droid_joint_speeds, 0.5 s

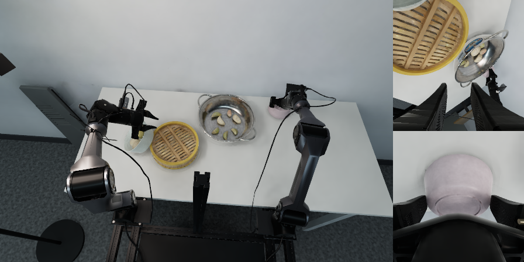R joints -7 133 -101 -3 32 3, 563 -364 48, 49 -6 -87, 12 99 0, 97. L joints 14 76 -55 -48 68 -39, 288 223 230, 34 -60 -73, 83 -16 53, 26. Camera -188 26 981, 52 3 -86, 8 -100 1

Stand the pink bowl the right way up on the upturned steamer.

[0.00, -0.16, -0.02, 0.01, 0.20, -0.01, 0.19, -0.62, 0.30, -0.21, -0.72, -0.33, 0.79, 0.66]
